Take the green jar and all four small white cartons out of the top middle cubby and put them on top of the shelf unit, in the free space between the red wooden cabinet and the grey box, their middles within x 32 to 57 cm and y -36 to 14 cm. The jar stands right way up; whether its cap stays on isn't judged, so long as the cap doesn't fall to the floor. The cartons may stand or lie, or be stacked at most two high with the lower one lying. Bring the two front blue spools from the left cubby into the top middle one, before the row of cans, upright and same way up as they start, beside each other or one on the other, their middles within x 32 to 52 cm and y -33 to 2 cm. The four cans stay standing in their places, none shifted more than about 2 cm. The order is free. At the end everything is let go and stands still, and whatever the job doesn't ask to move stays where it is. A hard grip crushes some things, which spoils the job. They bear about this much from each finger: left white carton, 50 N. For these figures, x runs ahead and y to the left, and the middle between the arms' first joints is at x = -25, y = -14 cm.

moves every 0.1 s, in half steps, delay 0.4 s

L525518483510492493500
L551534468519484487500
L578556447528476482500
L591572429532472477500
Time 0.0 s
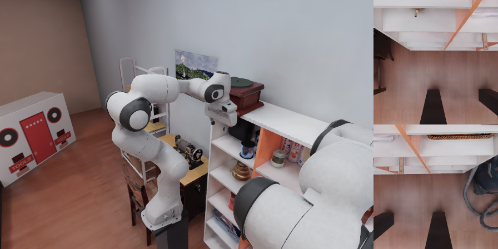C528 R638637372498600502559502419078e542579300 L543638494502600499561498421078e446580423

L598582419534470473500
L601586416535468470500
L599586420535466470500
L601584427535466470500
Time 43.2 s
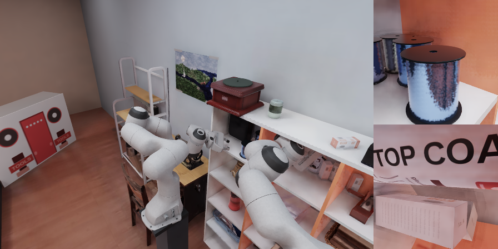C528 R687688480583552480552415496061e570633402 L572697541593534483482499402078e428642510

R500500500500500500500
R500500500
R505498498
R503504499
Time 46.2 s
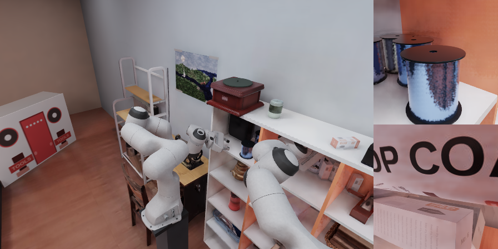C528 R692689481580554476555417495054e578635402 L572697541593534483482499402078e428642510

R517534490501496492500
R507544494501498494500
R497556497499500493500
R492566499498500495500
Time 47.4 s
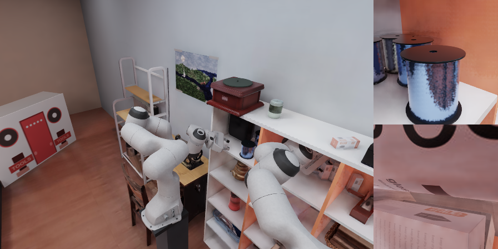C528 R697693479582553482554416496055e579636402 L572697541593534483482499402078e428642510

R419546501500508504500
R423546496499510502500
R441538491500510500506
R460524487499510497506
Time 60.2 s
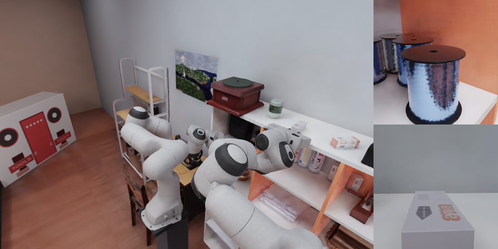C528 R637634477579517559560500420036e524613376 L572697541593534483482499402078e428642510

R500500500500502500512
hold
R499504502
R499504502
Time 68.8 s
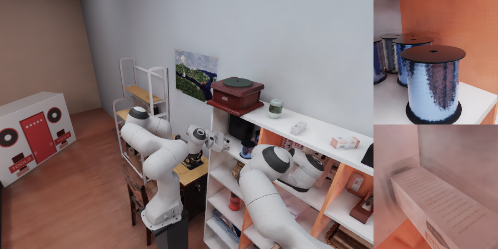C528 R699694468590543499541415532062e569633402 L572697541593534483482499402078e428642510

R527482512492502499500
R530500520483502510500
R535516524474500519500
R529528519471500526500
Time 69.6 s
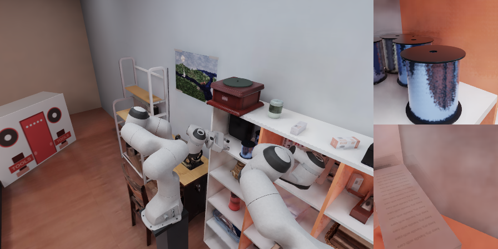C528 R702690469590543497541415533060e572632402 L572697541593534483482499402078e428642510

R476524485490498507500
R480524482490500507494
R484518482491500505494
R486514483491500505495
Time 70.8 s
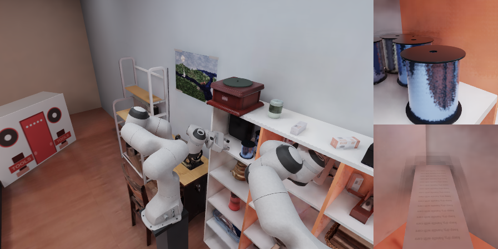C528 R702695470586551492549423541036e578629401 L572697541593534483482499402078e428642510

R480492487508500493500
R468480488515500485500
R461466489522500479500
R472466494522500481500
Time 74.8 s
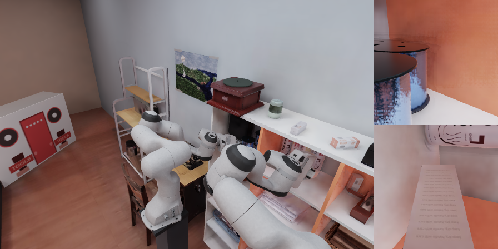C528 R659686456590543505541411519035e533623388 L593700537594527477477498403078e444653520

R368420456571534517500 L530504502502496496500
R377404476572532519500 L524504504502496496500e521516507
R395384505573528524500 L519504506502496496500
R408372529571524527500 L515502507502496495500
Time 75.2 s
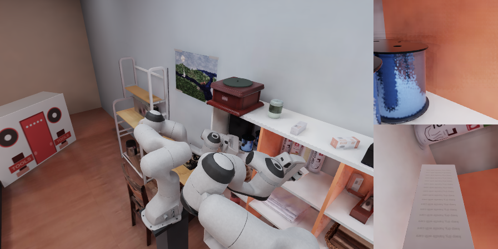C528 R635680446590544505544412484035e513620369 L597701536593528477477499403078e448653522

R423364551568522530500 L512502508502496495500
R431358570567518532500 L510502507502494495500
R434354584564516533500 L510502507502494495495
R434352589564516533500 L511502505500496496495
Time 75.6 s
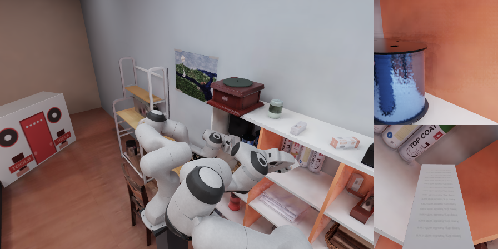C528 R616666444588547508544426449035e504617350 L599701536593528477476498403078e450653522

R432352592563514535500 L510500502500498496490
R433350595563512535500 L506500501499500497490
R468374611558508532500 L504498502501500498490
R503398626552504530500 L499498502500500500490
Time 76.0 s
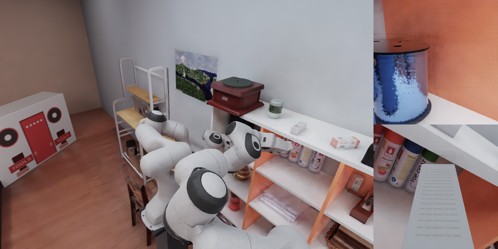C528 R606644454583553518547452426035e504612344 L600702536594527479478500402072e450654523

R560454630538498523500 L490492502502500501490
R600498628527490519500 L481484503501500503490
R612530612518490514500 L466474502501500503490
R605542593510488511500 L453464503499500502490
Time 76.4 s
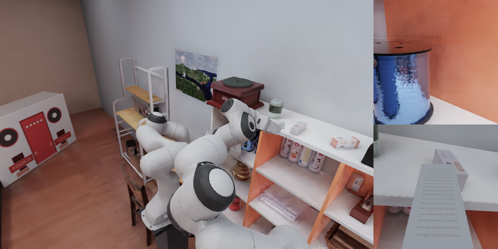C528 R597624467576557531548483414035e508607346 L601702536595525479479500402053e451657523

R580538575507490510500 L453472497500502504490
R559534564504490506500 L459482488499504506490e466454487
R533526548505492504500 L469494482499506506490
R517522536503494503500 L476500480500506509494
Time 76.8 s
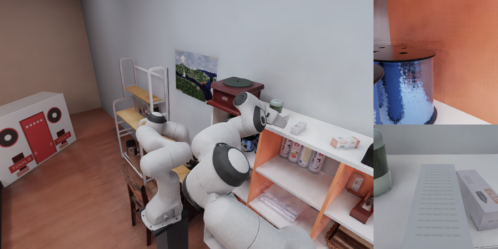C528 R611624483572557539550496413035e519602360 L601700538595524480480500402029e450656522

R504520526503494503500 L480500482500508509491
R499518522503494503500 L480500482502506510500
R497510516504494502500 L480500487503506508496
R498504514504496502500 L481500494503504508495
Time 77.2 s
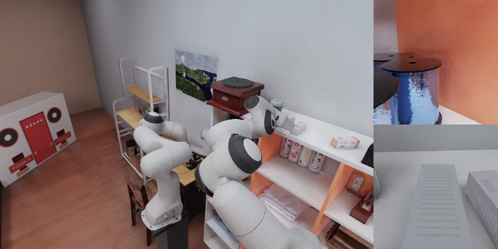C528 R623631491570558541551498414035e528601370 L598697539596522482482500402010e447656521

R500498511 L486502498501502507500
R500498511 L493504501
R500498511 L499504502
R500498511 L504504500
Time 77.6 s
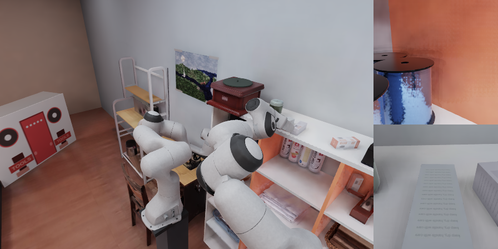C528 R623634492570559541552498415035e529602372 L597696537595523480479500402000e446654521

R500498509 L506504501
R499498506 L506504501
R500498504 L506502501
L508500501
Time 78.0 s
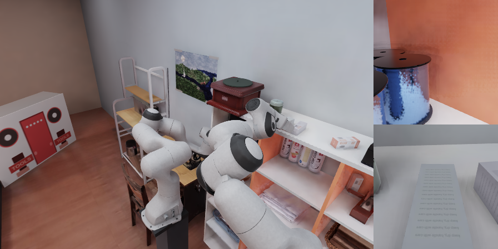C528 R623634493569559542552499415035e530602372 L594696537594527479478500402000e445650521

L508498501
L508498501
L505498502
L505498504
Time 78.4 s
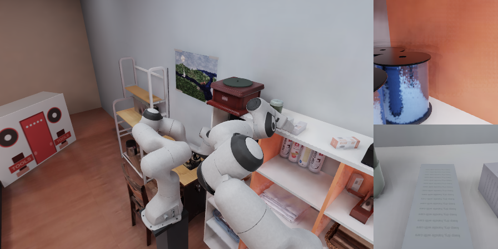C528 R623634494568559543553500415035e530602372 L594697537594527479479500402000e445650521

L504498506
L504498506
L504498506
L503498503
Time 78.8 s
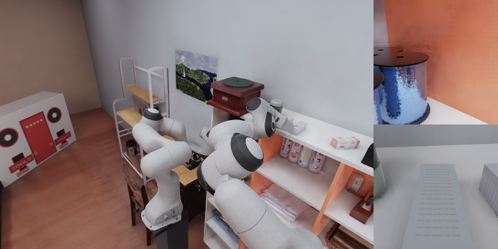C528 R623634494568559543554500416035e530602372 L595697536594527479478500402000e446650521

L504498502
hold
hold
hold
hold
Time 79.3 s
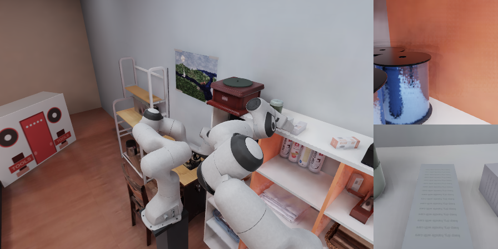C528 R623634494568559543554500416035e530602372 L595697537594527479479499402000e446650521

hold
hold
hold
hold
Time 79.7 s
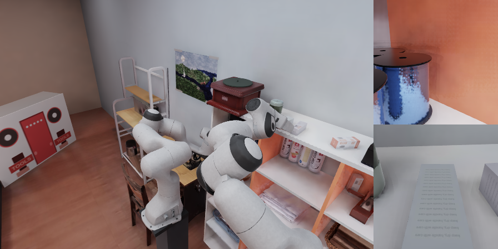C528 R623634494569559543553500415035e530603373 L595697537594526479479499402000e446651521

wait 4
R498500499500500500520 L490502498500500500540
R498500499500500500520 L480502495500500500540
R498502499500500500513 L466500513499494506540
L449500530499488513540
R479492484 L429500551497476516529
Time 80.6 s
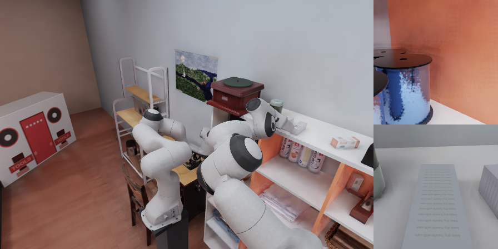C528 R623634494569558543553500415039e530603373 L595696537594526480479499402007e446651521

R460480471 L414500565495468520512
R437468454 L410506574499464522500
R422466434 L411512576501464522500
R432476406496504505500 L434514549501476518500
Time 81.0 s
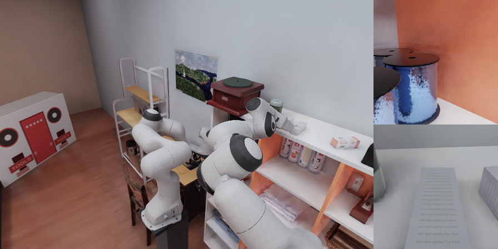C528 R623633494569558543553500415055e529603372 L593696541595526484483500401072e444651520

R449486383495506506500 L456514520497488516500
R489508357492510507500 L473512497494496513500
R521528341491510509500 L481510489495498511500
R549546331489512510500 L483510488495498511500
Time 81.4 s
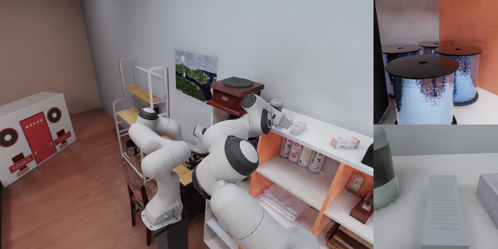C528 R615626490569557545555500416055e525601366 L583696554595530502502501400078e440647518

R563560329488510512500 L483510488495500511500
R569568331488508512500 L484508491495500511500
R569574336490506513500 L485504495499500508500
R568582342490504513500 L489500500499500506500
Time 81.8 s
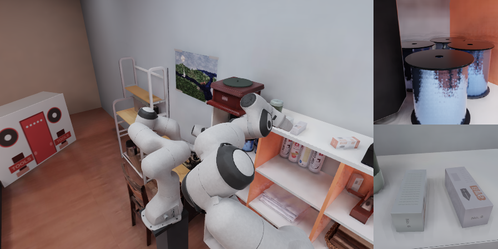C528 R612622473569559542551502414055e518598352 L581697557595532506505502400078e439646517

R570588347490504513500 L493498501
R573598357490502513500
R576606363490502513500
R581616374490500513500
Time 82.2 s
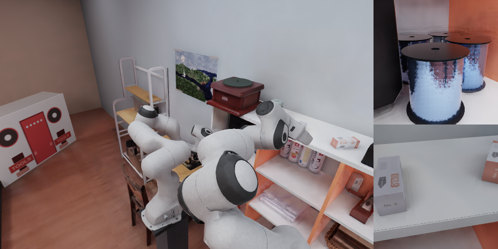C528 R624626449569563536545501411055e516596342 L579698555593536505506499400078e439643517

R583624384492498514500
R585634393493496515500
R588640401493496516500
R582638414493494516500
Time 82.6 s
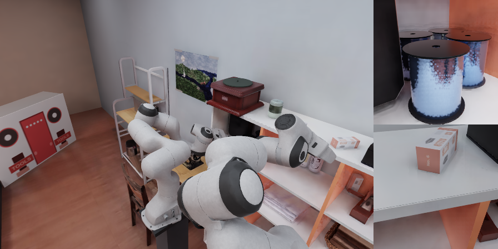C528 R637632428571564531540501408055e517593336 L578698555592538505506500400078e439640517

R579632426493494516500
R571622440493494515500
R563616447493494515500
R537596471493492515500
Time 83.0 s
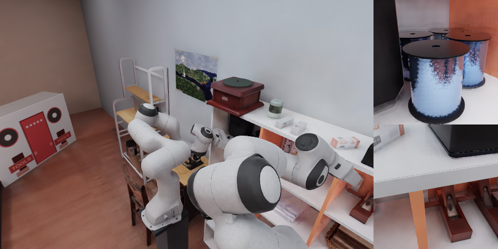C528 R651643410572564528536500407055e524587335 L578698555592538505506500400078e439640517

R514578489492492512500
R496564505492490512500
R488552512491488509500
R485548513491488509500
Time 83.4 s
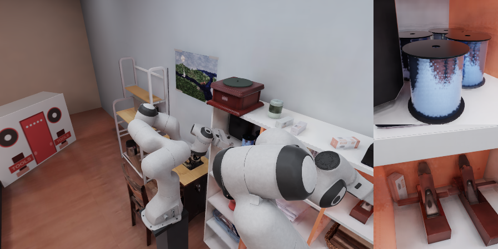C528 R663653399571565527534501406055e539578338 L578698555593538505506500400078e439640517

R485548513491488509500
R487546510494490508500 L501498503
R489540506497494507500 L501498503
R491526505498496505500 L501498503
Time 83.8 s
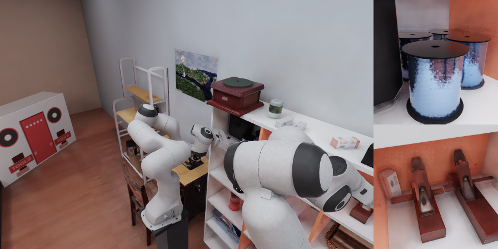C528 R665656397571566526534502406055e545576339 L579698555593537505506498400078e439641517

R494512504
hold
R500494500
R500492500
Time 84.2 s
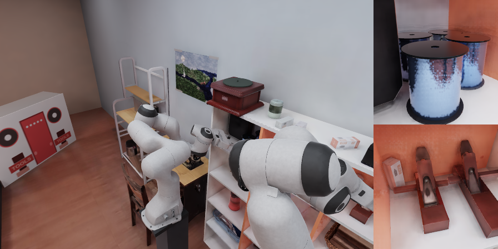C528 R664661398567569527537500407055e548575339 L579698555593536505506499400078e439641517

R501494498
R499494497
R499494497
R499494497
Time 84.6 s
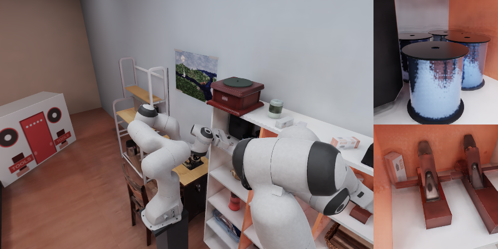C528 R664662399566570528538500408055e550575339 L579698555593536505506499400078e439641517

R499494497
R499494497
R499494497
R499494497
R499496497
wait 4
R499504497
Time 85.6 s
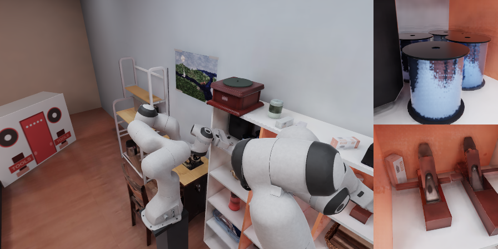C528 R664661399567569528538500408055e550575339 L579698555593536505506499400078e439641517

L530508500501498492500
L559514500503496484500
L574518500503494479500
L590520505501492483500
L595522508501494487500
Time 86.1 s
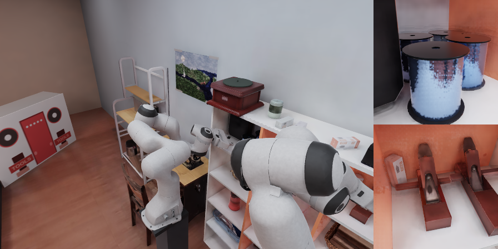C528 R664661399567569528538500408055e549575339 L579698555593536505506499400078e439642517

L589520511501494494500
L579516515
L563510517504494502500
L550506516504496502500
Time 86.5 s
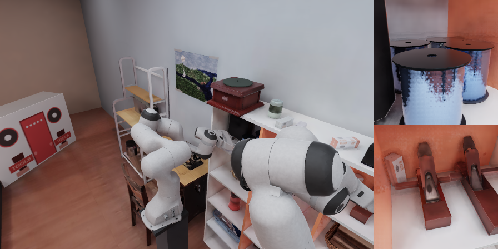C528 R664662398566570527538500408055e549575339 L588699554595530505506499400078e444651520

L539500515
L534498513
L530498511
L528496510
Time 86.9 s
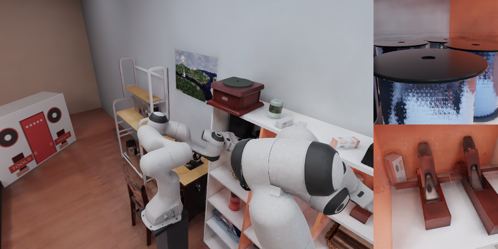C528 R663662398567570527538500408055e549575339 L599702555596528505506499400078e454657524

L525496509
L521494507498494499500
L515494505498494499500
L511492505498494499500
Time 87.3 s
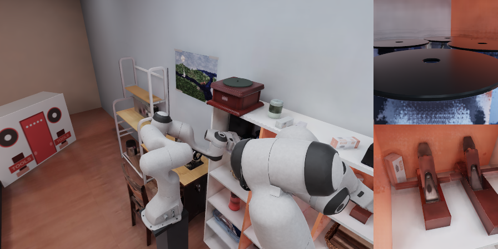C528 R663662398567569527538500408055e549575339 L604703556596528505505500400078e459657525

L509492504498494499500
L507492503498494499500
L507492503498494499495
L507494503498496499495
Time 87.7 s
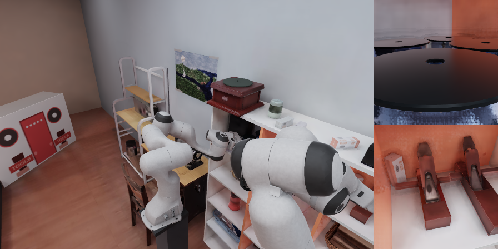C528 R663662398567569527538500408055e549575339 L606703556596529505505501400078e461657525

L505494502499496497490
L503494503501498498495
L501496503501500498495
L492488503501500498495
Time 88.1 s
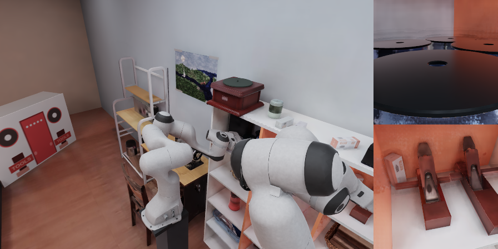C528 R663662398567569527538500408055e549575339 L606703556596529507507500400076e462657526

L483482503501500498505
L470470504
L455462504
L457468498
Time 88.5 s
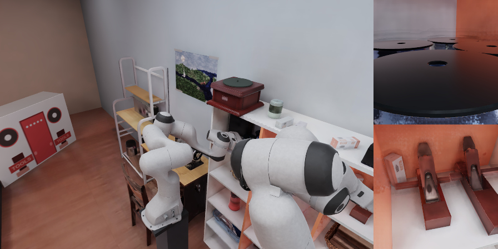C528 R663662398567569527538500408055e549575339 L607702557596528508508499400076e462657526

L464478493
L471486491500504504500
L478492490500504504500
L483494490502504505500
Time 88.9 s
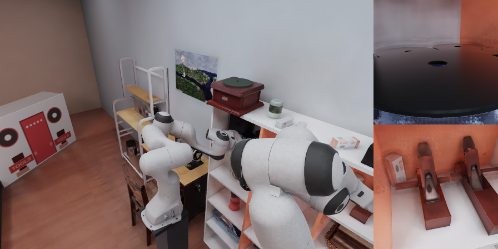C528 R663662398567569527538500408055e549575339 L605699559596526509510499400076e461657525

L483494490502504505500
L483494490501504507500
L486496492502504505500
L490498493500504504500
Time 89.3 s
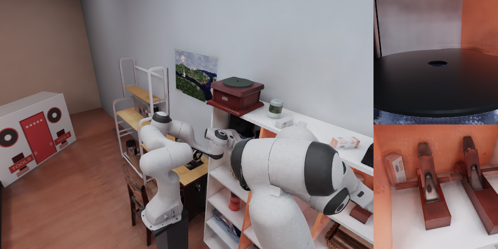C528 R663662398567569527538500408055e549575339 L603698559596525510510499401076e458657525

L496504494
L500508496
L503510499
L504506500
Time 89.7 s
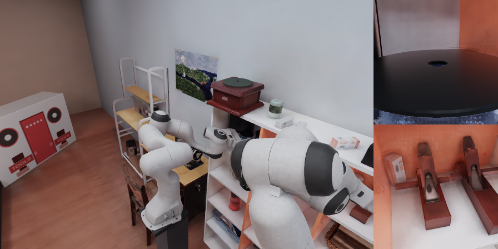C528 R663662398567569527538500408055e549575339 L602696558596526509509500400076e457655525

L504504502
L505500502
L505500502
L505500502
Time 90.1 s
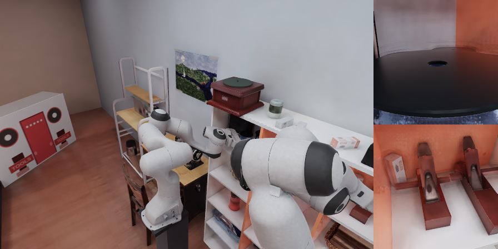C528 R663662398567569527538500408055e549575339 L601697557596528508508500400076e456652524

L505500502
L505500502
L505500502
L505500502
L505500504
L503500503
L502498505
L503498503
hold
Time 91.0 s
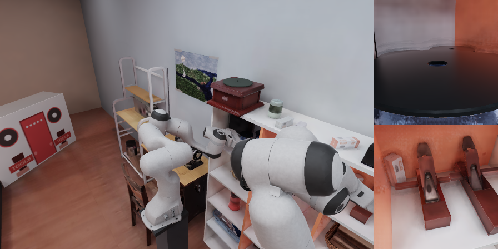C528 R664662398567569527538500408055e549575339 L601697557596528507508500400076e456653524

hold
hold
hold
hold
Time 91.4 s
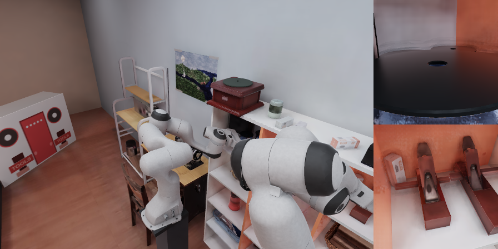C528 R664662398567569527538500408055e549575339 L601697558596528508508500400076e457653525

hold
hold
hold
hold
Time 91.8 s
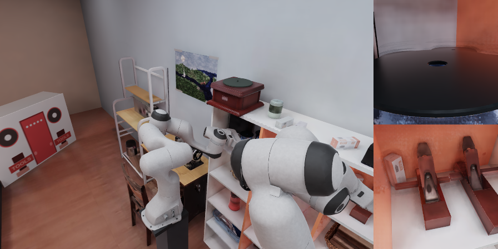C528 R664662398567569527538500408055e549575339 L601697558596528508508499400076e457653525

L467496476502506501500
L435492454500512500500
L396488425500518500500
L364484402499524502500
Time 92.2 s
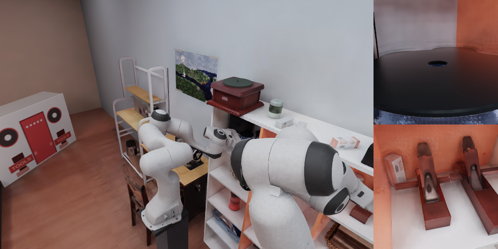C528 R664662398567569527538500408055e549575339 L602697558596528508508499400076e456653524

L342480383499528502500
L332478370500530504500
L347482353501532507500
L365488337502534510500
